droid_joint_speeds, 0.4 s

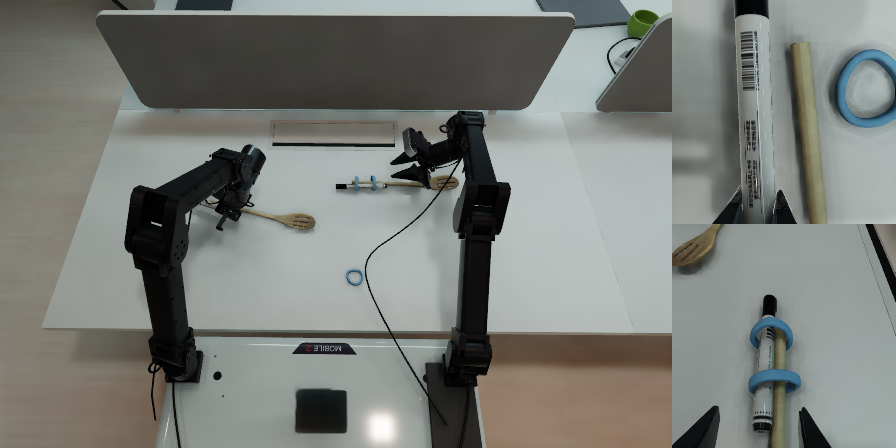R joints -3 151 140 -86 -60 -98, 494 -184 89, -2 86 -50, 100 1 -2, 37. L joints -17 116 85 -56 -22 -87, 387 248 39, 12 34 -93, 94 -33 0, 15. Camera -154 -35 966, 48 1 -88, 1 -100 0

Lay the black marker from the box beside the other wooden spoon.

[0.00, 0.00, 0.00, 0.00, 0.00, 0.00, 0.57, -0.01, 0.01, 0.02, -0.03, -0.01, -0.05, 1.00]
